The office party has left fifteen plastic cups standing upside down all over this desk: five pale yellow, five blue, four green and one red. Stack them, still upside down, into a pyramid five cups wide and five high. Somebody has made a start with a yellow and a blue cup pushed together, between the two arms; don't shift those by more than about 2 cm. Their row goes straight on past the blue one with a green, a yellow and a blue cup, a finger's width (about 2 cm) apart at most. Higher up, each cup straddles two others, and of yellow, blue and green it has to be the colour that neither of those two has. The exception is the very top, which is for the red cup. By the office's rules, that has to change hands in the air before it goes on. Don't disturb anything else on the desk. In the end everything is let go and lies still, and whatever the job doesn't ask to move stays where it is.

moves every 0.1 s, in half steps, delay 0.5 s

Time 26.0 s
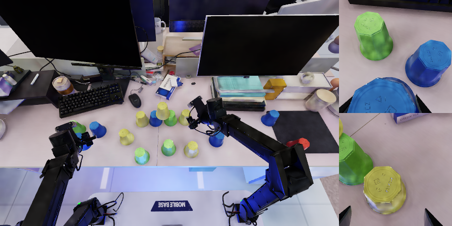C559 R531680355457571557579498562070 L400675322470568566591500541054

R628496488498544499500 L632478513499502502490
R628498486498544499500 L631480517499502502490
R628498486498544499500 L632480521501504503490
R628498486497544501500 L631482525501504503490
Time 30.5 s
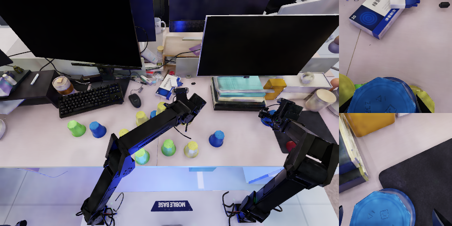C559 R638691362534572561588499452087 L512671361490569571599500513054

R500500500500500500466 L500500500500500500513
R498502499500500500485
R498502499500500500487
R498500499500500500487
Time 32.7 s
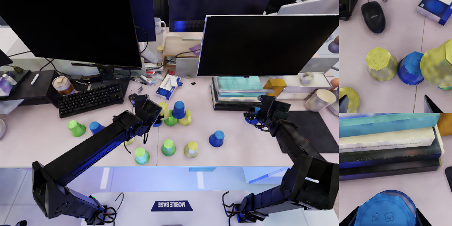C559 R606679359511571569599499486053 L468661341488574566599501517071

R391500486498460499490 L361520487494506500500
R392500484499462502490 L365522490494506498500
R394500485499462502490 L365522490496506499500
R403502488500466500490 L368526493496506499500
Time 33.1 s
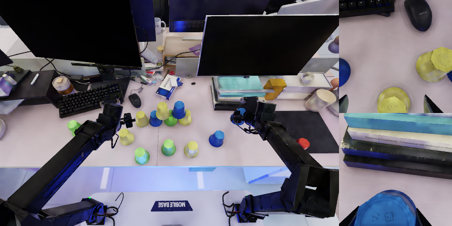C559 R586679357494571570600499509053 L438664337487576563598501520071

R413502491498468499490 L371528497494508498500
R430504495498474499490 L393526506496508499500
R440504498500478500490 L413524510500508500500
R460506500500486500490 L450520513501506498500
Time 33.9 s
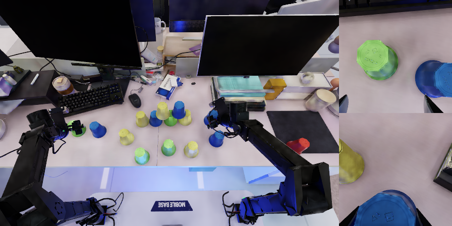C559 R551679354467571562587498548053 L384673333486582556597501523071

R496498499 L503498505
R494500498 L503498505
R494500498 L503498505
R496498499 L503498505
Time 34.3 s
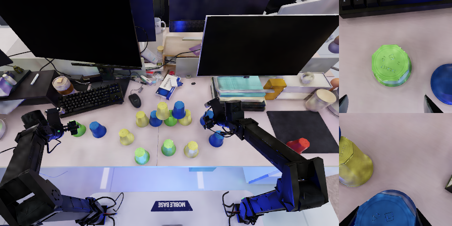C559 R547680354465572560586499552053 L378677334487582555598501521071

R494500498 L503498505
R494500498 L503498505
R494500498 L503500505
R496498499
R494500498
R496500499
R496498499
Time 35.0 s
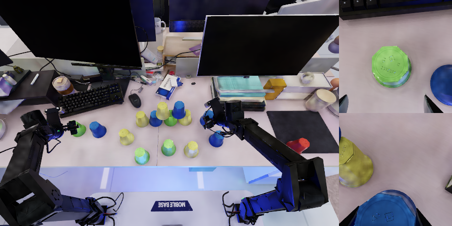C559 R547680354465572560586498552053 L378676334488582556598500521071

R489500507 L501506504500502500517
R482502515 L499514510500502500517
R474508529 L497530522500500500509
R470514543 L496544532
R473524538 L493548534
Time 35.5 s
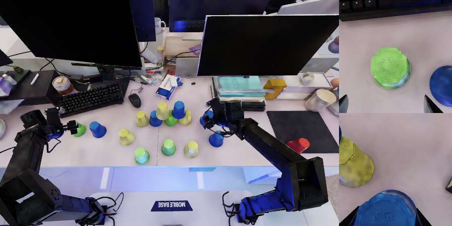C559 R547680354465572560585499552053 L378676335488582557598500521071

R481530526 L492546531
R489528513 L490536524
R494524506 L491526520
R497516503 L494514513
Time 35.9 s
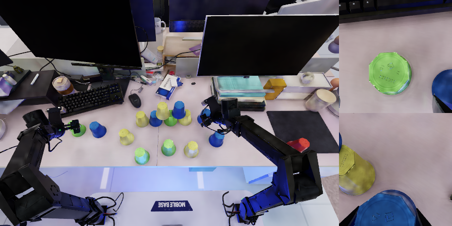C559 R543681358463572559585499553053 L378680338489582557598500520087

R500514500 L495508509
R500506500 L496504505
R499504497
R501502498
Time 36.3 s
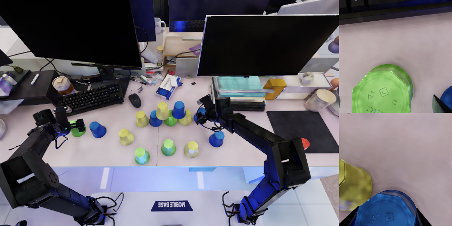C559 R540687363464572559585499553053 L377689343489582556598500519087

R499502497
R499502497
R501502498
R501502498
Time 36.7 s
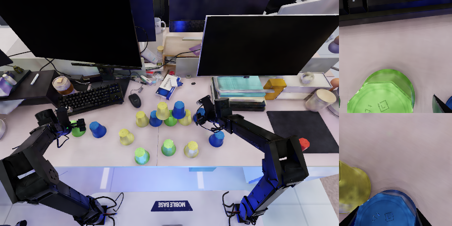C559 R540688363464571560585499553053 L376690345489582557598500519087

R499502497
R501502498
R501502498
R499502497
R499502497
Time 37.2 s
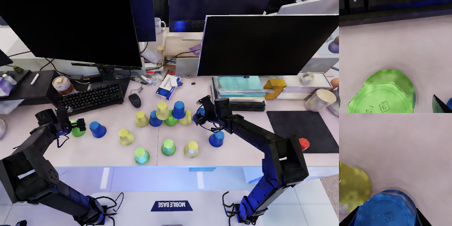C559 R540689363464571560585499553053 L376690345488582556598500520087

R501502498
R501502498500498500519 L500500500502500501460
R499502497500498500519 L500500500502500501460
R501502498500500500513 L501500498500500500467
R501504496 L503500497498500499486
R501504496 L503500497498500499487
R501504496 L501500496498500499487
hold
R505496491 L501486496
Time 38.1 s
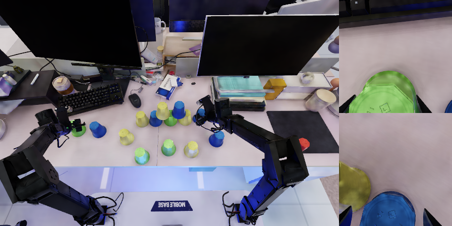C559 R540688364463571560585499553070 L376690345488581557598501520054

R509488486 L501470496
R515470471 L513430498500506500490
R524458459 L526398498500512500490
R516458449496494499500 L562388497500524500490
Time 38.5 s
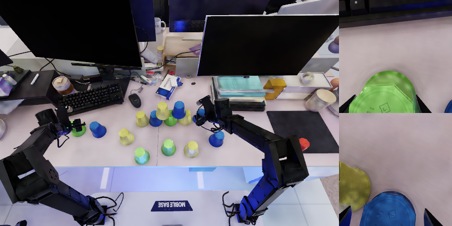C559 R540689364463571560585499553070 L376690345488581557598501520054

R503466444494490498500 L592398494499534497490
R476480431492482498500 L618422493497542497490
R454488420491476495500 L626438494497542497490
R435494414489470494500 L635460493496542499490
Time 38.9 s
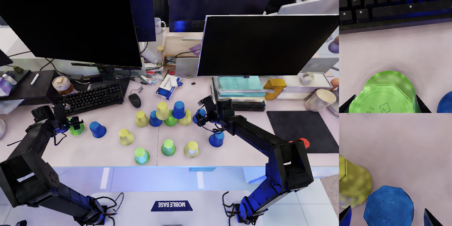C559 R542685361464570561585499552070 L377682345488581557598501519054

R429496412490468493500 L640470494496542499490
R427500412488468492500 L642482495498540499490
R429500412490468491500 L640488496498538499490
R433500414491468489500 L638496496498534499490
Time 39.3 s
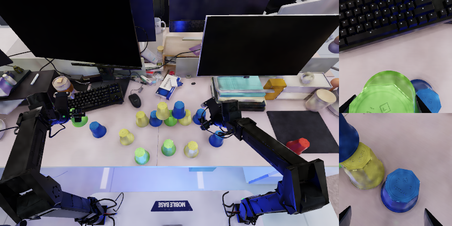C559 R541677351461572558582498557070 L393663346500581559600501499054

R433496415493468489500 L637502498498532499490
R438498424492472491500 L633506503500532500490
R445498430494476492500 L632508508500530500490
R456504448496482492500 L610510512500524500490
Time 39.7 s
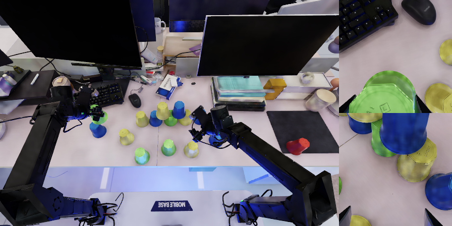C559 R525676333453577543567499575070 L423657347518581555595501468054

R462512461496484492500 L591510512501520498490
R475516479496492494500 L556508514503510499490
R485516489497496497500 L535506515502506501490
R496510494 L515502511
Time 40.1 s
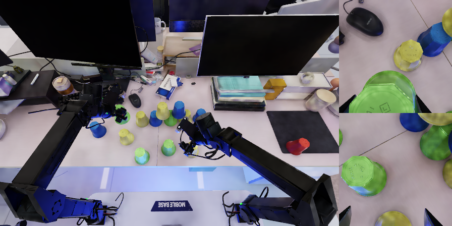C559 R514675320449580532552499585070 L447658347528582550586501450054

R499504497 L503500505
R501504496
R503504497
R503504497
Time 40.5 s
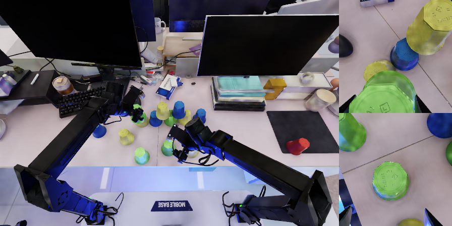C559 R507676314449582526544498590070 L463660349535582546580500439054

R501504496
R503504497
R503504497
R501504496
R503504497
R503504497
R503504497
R503504497
R498512499498500499517 L508500509
R493518502498500499517 L515502518
R480534508498500499510 L527514534
R469544513 L534522544
R466548514 L528532536
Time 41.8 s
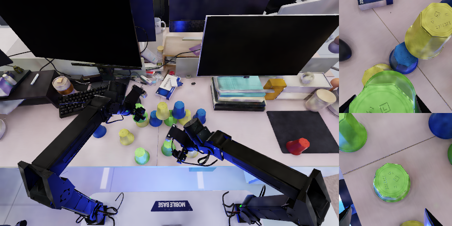C559 R506677314449582526544498590070 L464660351535582546579501439054

R468542515 L519538525
R473534512 L512536514
R478528510 L506536506
R485516508 L503526503
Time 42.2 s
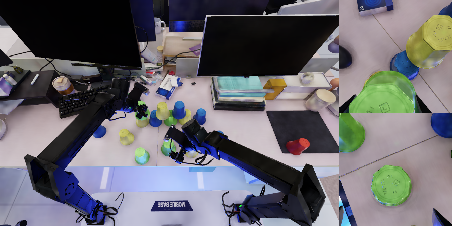C559 R503683315450583525544499590087 L468662357535582546579501439054

R490508505 L502518501
R493502502 L502512501
R496500501 L501508498
L500506500
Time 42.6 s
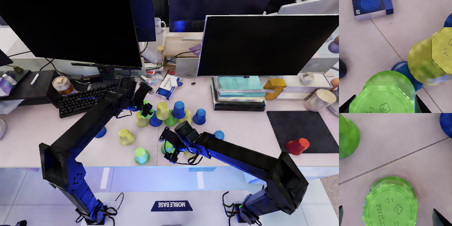C559 R499690317450583525544499590087 L470667360535582546579501439054

L501506498
L501506498
L501506498
L501506498
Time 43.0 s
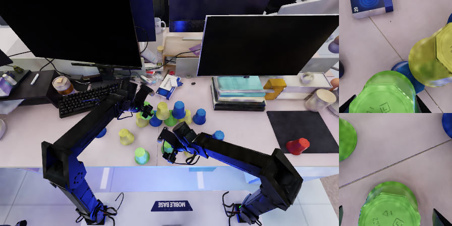C559 R497691318450583525544499590087 L471670360535581546579501439054

L501506498
L500504500
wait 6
R500500500500500500460 L500500500501500498518
R500500500500500500460 L500500500501500498518
R500500500500500500466 L503500499500500500513
R500500500500500500485
R500500500500500500486
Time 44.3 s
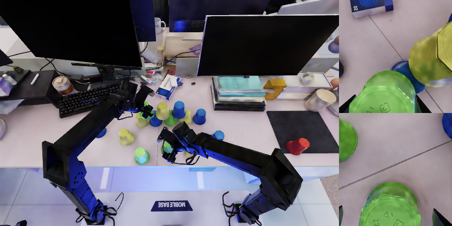C559 R497691318450583525544499590087 L471670360535582546579501439054

R500500500500500500486
R500500500500500500486
R500486500 L494488492
R500474500 L488476484
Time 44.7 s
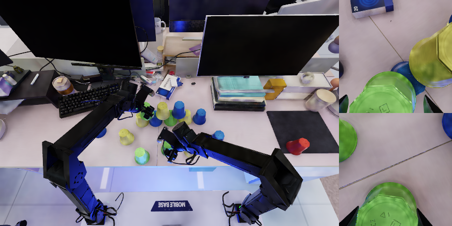C559 R497691318450583525544499590054 L471671360535582546579501439071

R509450505500502500490 L478452470
R520430511501506498490 L472438457
R548430532501514498490 L469456431501500496500
R573442548499522497490 L474484410504500495500
R592454559497526497490 L478516384506498494500
R597454565498528499490 L481530374509496492500
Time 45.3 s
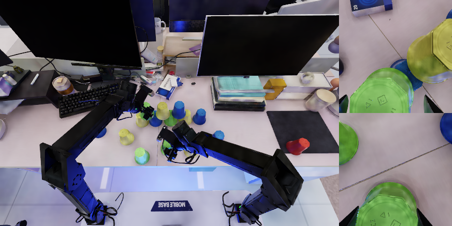C559 R497687318449582526544499590054 L469667357534582546580501439071

R599454565498528499490 L483534371511496491500
R597454565498528499490 L482534372513494492500
R592456561498526499490 L483534377513494492500
R586460559498524499490 L483534383511494491500
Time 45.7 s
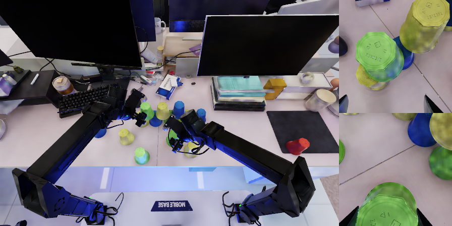C559 R506676326453582532554498584054 L464662343535581548580501440071

R568472549498518499490 L486534407508494494500
R552482540496514499490 L490536425504494495500
R529492528498508499490 L496532461
R512500521 L500530487
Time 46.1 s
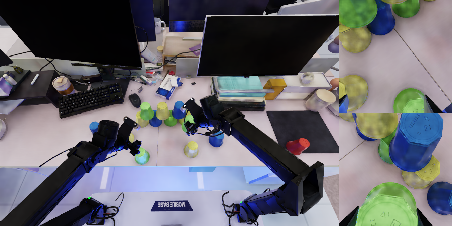C559 R524666341461582541571498571054 L460669316538575554581501442071

R501504509 L502516501
L501504503
hold
hold
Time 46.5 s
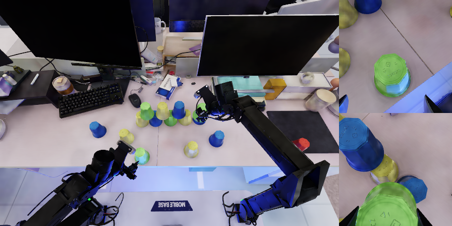C559 R537661352467582546580498560054 L459676298541570559582500443071

hold
R493500508 L504508508502500501517
R486502517 L506514513502500501517
R475512532 L513528525502500501509
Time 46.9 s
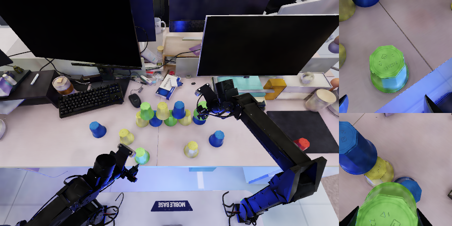C559 R537661353467582546580498560054 L459678298540570559583500444071

R468520542 L522536536
R474530536 L525538540
R481534526 L525532540
R491532516 L521526532
R496532507 L519520527
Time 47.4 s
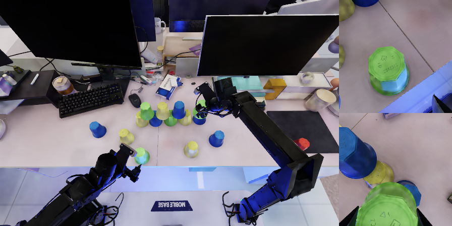C559 R535662357467582546579498561054 L460681300539571559583500444087

R499522504 L513512519
R499512504 L508508513
R499506502 L504504506
hold
